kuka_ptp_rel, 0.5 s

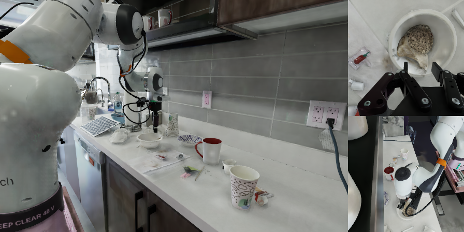R joints 32 41 5 -87 -6 127 68, 577 409 101, 0 -2 -100, 49 87 -1, 51. Camera 15 -427 396, 63 75 -21, 77 -64 3

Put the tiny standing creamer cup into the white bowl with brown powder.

PTP_REL {A1 -12.24, A2 -7.60, A3 -0.11, A4 -8.30, A5 5.08, A6 -3.23, A7 -18.65}
GRIP(50.6)
